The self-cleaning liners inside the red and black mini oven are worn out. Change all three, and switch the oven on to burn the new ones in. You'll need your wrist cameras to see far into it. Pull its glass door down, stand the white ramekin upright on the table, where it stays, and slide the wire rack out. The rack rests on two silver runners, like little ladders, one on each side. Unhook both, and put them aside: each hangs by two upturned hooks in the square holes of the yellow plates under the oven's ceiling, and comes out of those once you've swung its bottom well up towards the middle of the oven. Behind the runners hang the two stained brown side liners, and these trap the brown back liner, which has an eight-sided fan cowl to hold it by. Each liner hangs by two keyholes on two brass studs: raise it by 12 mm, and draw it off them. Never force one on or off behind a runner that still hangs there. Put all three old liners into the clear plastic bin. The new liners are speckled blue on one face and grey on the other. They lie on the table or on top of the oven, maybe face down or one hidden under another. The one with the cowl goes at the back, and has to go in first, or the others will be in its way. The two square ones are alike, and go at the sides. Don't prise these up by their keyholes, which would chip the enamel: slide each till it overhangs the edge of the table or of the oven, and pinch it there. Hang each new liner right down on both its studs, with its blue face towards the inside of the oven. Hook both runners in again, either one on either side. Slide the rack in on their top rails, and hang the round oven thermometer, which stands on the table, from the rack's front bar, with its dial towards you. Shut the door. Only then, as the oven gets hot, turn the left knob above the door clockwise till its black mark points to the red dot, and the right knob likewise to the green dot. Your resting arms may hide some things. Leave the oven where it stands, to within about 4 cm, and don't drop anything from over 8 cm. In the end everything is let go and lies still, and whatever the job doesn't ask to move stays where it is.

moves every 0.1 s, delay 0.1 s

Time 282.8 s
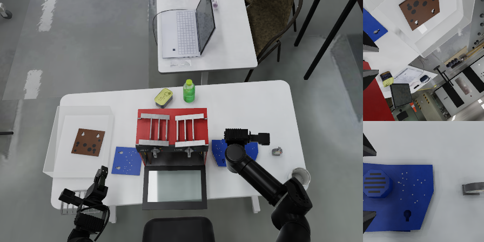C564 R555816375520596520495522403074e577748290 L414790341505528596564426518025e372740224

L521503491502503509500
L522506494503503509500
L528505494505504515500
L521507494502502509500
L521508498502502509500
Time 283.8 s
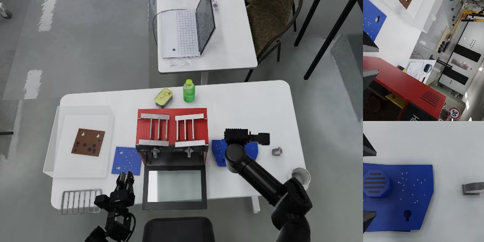C564 R555816375520596520495522403074e577748290 L439795338505519598592462503025e385755225

L520509501502501510500
L527511501504502515500
L522510500502502510500
L519509507502501510500
L520510512503501513500
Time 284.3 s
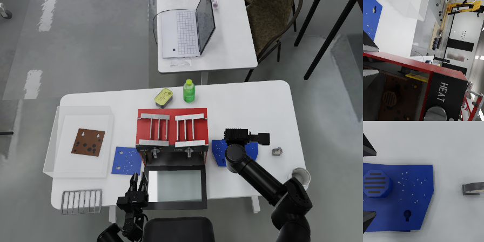C564 R555816375520596520495522403074e577748290 L449798339504516599598479499025e392762227

L519508510502501510500
L510505512501500506500
L504504514500499505500e512507506
L502503514500499504500e511506505
L502503512500499503500
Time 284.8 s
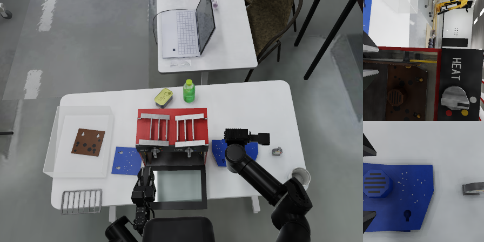C564 R555816375520596520495522403074e577748290 L454802346502515599600494498025e399767233

L501503510
L501501508501499502500
L501502507
L502502507500500502500
L502503507
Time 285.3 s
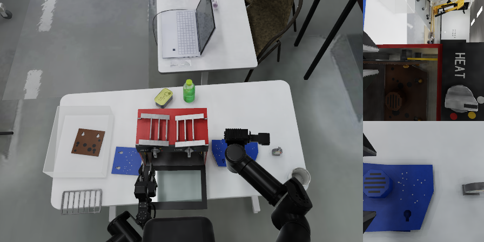C564 R555816375520596520495522403074e577748290 L455803350501514599600498499025e401768235

L502501505
L501501502
hold
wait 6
R499513505492499500500 L501501511
R497526510485499500500 L501503522500499501500
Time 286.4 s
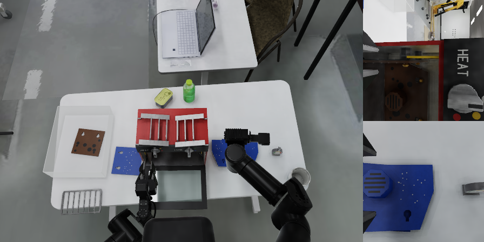C564 R556818375520597516496517402074e574747292 L456804353501515599600499499025e403769237

R496526509485500500500 L500501526501499501485
R495522505488500500500 L500500523501500500485
R496518502494500500500 L499500513500500500479
R496514501 L499498505500499500487
R497508500499500500460 L499499501500500500495
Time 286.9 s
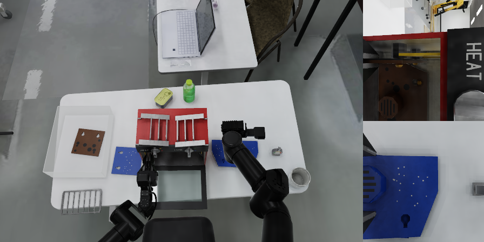C564 R555829377521598500496501400074e560744300 L455804361501515599600500499006e406770242

R499503499499500500460 L499499501500500500495
R498499501500499501460 L499499501500500500495
R499500500500499501460
R502500499500500500460
R502501499500501500460
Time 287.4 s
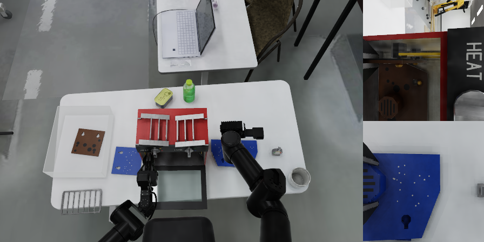C564 R554830377520598500496501400050e559744300 L456804361501515599600499499006e406770242

R501492498503500500490
R500483498506500500490
R502480497507500500490 L499496500
R504483496506500500490e528498491 L499493500
R503487497504500500490e521496495 L499492501
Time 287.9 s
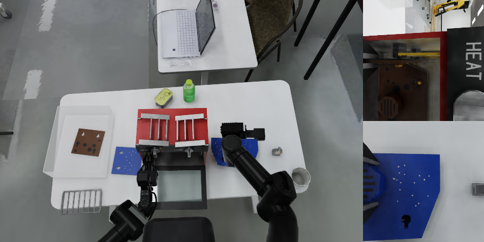C564 R554823376519598508496509400050e567746297 L456804361501515599600500499006e405770242

R504492500 L502491501
R502495502 L504490501
R500498501 L504491501
R500498501 L504494500
R501498501 L504498500
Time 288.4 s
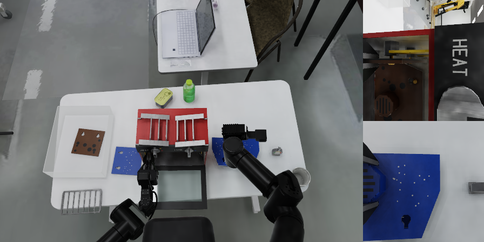C564 R554822376520598509496510401050e571745296 L457801361501515599600500499006e405770243

R501498501e504493503 L506499500
R501498501e504493504 L507499500
R502497503 L507499500
L505498500
R499501499 L502498501
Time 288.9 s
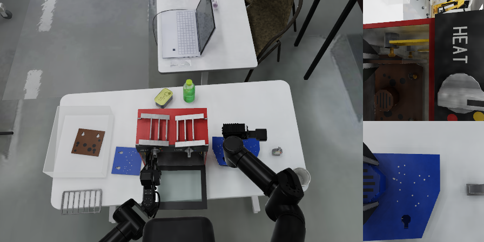C564 R555821376521597510496511401050e572743297 L460801361501515599600499499006e407770243

R499501499 L500498501
hold
hold
hold
hold
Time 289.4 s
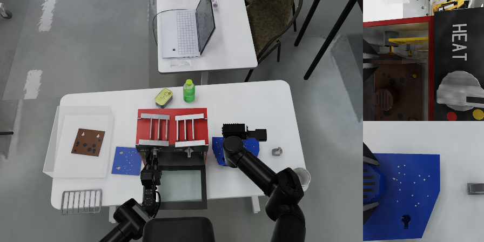C564 R555821376520597510496511401050e573743297 L460801361501515599600499499006e407771243

hold
R500494498501493500490 L505499486501500502495
R499489495502486500490 L509498471501500505495
R503491494502488500490 L510502471499501504495
R505493492501490500490 L505503470499502505495
R503491493502488500490 L501501466500502508495
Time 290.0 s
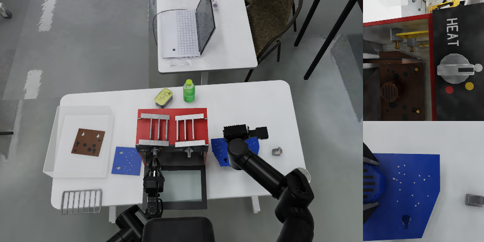C564 R554817375517597516513514402050e581741294 L463799352500513599600506499006e404770238

R502491494502488500490 L501503465499502508495
R503491493502487499490 L499500465499504510495
R503490492502485499490e523487491 L496496463500505513495
R503492493502488499490e519487493 L495497469500505511495
R505489495503488498490 L495497469500506511495
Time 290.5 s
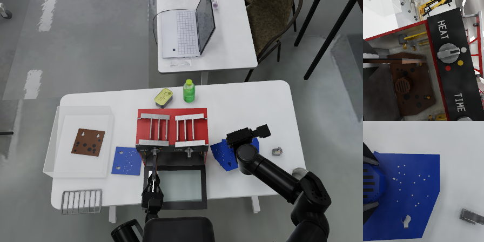C564 R554812372513597523533517407050e590738290 L463798337503514599597523494006e396765232

R502486494503484498490 L491495466501506514495e476482484
R503490495502489499490 L494497474500505510495e484487487
R505490495503489498490 L489497478499504511495
R502488493504484498490 L483493478501505516495
R503486491504482497490 L473491483501505518495
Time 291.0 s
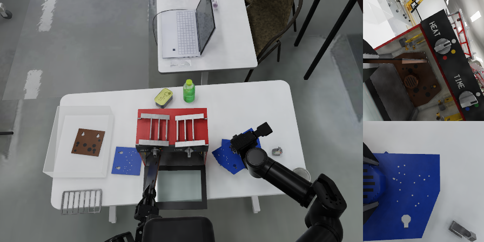C564 R555807369509595530555521419050e598733286 L459795324509514599589544486006e386757227

R506486491505483496490 L467492492500504517495
R504491494503489498490 L476493499501502511495
R504492494502490498490 L477493500501502511495
R502490493504487497490 L470493500501503514495
R502492494504489497490 L473493501501502512495
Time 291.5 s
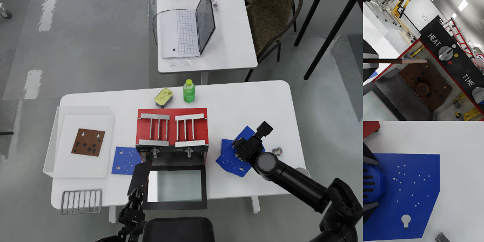C564 R556801365503592539576523440050e606726280 L444791321510516598572567482006e374743229

R503493494503489497490 L473493502501502512495
R502492493504487496490 L469492502501502514495
R503491494504489497490 L471494502501502513495
R503492493503489497490 L472495504500502512495
R502492493504488496490 L467496506500502514495
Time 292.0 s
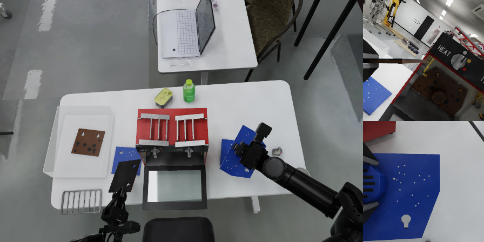C564 R556798362499589545588523458050e611722276 L430788322510517598556581480006e366728232

R502493494504490496490 L470496507500501513495
R502493493504489496490 L471499509500501512495
R502492492505487495490 L469500512500501512495
R503493493504490496490 L470500513500501511495
R502495494504491496490 L471501514500500510495
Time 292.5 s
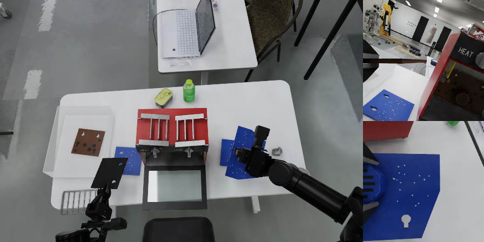C564 R557794358495586552596519479050e614718271 L415787326508520598537590479006e362717236

R501494494504489495490 L469503517499500511495
R501494492504489495490 L468504519499500511495
R502494493505490496490 L468502520500500511495
R502495493505490495490 L467503519500500511495
R502496492504490495490 L466503520500500512495
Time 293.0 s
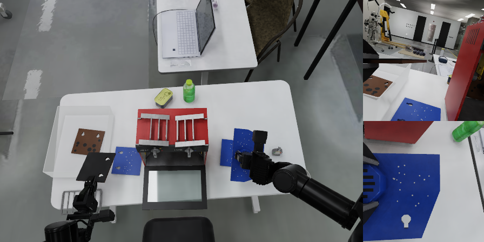C564 R557791355491581558599512499050e617715267 L400789334505523597520595476006e361712237

R501497495502493497490 L478502513500500507495
R502497496503493496490 L480502515500500506495
R501495495505491495490 L476504520498501508495
R500496492505490495490 L471504524499500509495
R501496492505490494490 L476505528498500507495
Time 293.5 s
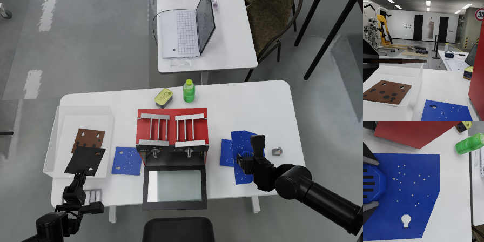C564 R557789353487577562599504516050e619712264 L388791342502526596506596474006e362713238

R501497491505490494490 L480508530495499505495
R501498492504491494490 L482505530496499504495
R501499492504491494490 L486505533496500503495
R500498492505490494490 L489507535494499502495
R501499491505491494490 L490506537494499501495
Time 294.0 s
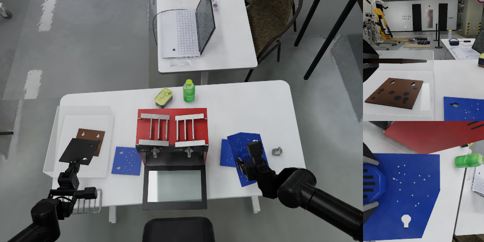C564 R557787350483572567594492533050e621709259 L380797357501538593500593462006e364723240

R501500491505491494490 L491505538494499500495e512531510
R500500492505491494490 L491506538494499500495e514531514
R500499492505492494490 L492507537494499500495
R501500494503495496490 L494503525497499500495
R500500494503495496490 L496508520498499500495
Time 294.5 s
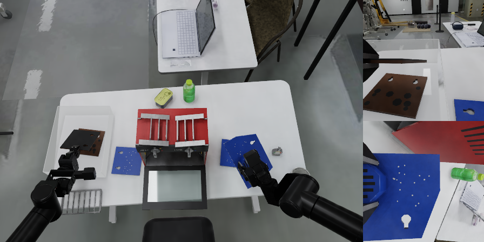C564 R557786347480568571587480544050e622707256 L377802372501548588500588452006e369735246

R500499495505493494490 L496519517497500500495
R499500494505493495490 L497520516497499500495
R500501494503495496490 L496514514
R500501495503496496490 L499512509
R500500496503496496490 L499512504499500500495
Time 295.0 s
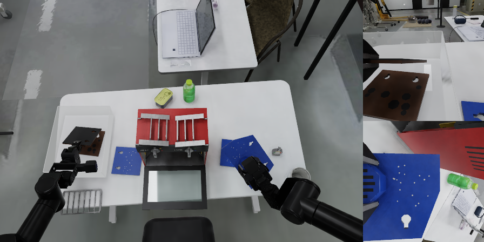C564 R557785345477563574580468551050e622706253 L376810380500551586500586449006e375742254

R499501496502496497490 L499510502
R500501496502496497490 L498508502
R500501497502497498490 L498507501
R500501497502498498490 L499507501
R500500497502498498490 L499507501
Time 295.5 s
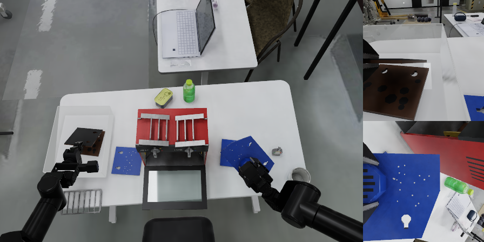C564 R557785344475561575575462555050e623706252 L376814380500552586500586448006e378744256

R500500497502498498490 L499507501
L499504501
R500502499
hold
hold
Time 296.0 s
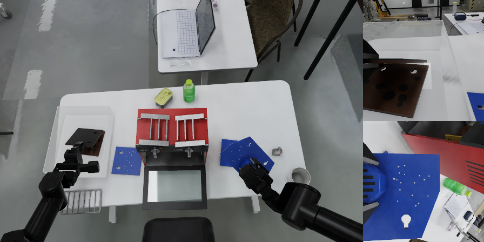C564 R557785343475560576573460555050e623705251 L376816381500552586500586448006e379745257

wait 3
R498499497504495495490 L499500500500500500521
R497499494508490490490 L499500500500500500521
R496502490509488489490 L500500500500500500516
R498503490509489489490
R497503490509490489490
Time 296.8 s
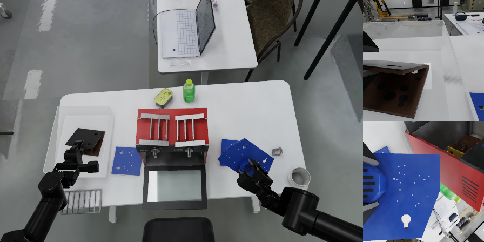C564 R555784342472553580559444558050e623705250 L376816381500552586500586448025e378745257

R497503490509490489490
R496504491510491488490 L499492487
R497504492510491488490 L499485474
R496504495505495493490 L498490478
R498505496504496494490 L499489479
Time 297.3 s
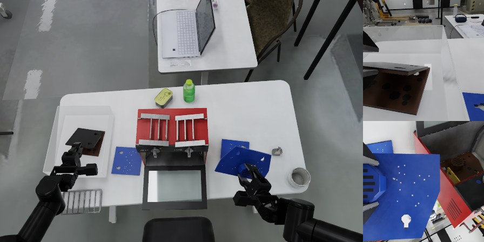C564 R554785338467544584535423554050e623706249 L375812375500551586500586449025e373740251

R496503497507494492490 L499481476
R497504496507495492490 L497479476
R497504496506496493490 L502480475
R496504497507495492490 L505478474
R496505497507495492490 L506477474
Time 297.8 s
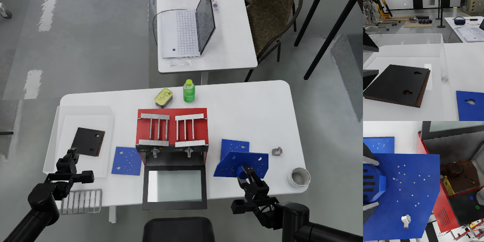C564 R551785337464537586519413545050e622709250 L376800364500551586500586449025e366728243

R496505497507495492490 L515482476501502500535
R495505498508495491490 L524485477503503500535
R495505498508496491490 L528489478502503500524
R495506498507496492490 L529491480502503500507
R495505498507496492490 L532493482503504500500
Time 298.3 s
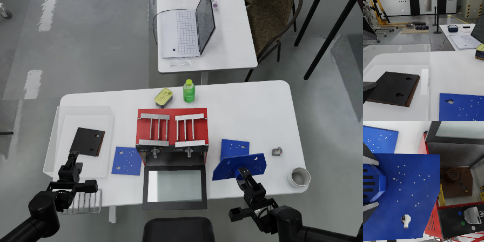C564 R549787336462530587503406534050e622713252 L386792355502547588499588453059e362715240

R496505499507496492490 L534494482503504499500
R496504499505498495490 L522497487
R499502500 L523497487502502500500
L528495486503502500500
L536495483503504498500
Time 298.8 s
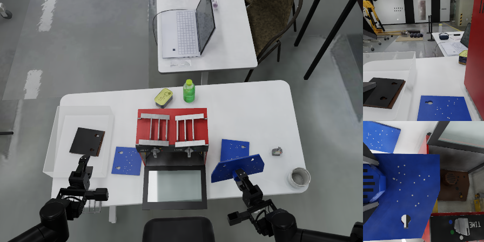C564 R548788335460526588494404526050e621716253 L399788349506541591497591459059e362714239

L523497489502503499500
L523500490502502499500
L530501490504503499500
L538503487503504498500
L537507489503504498500
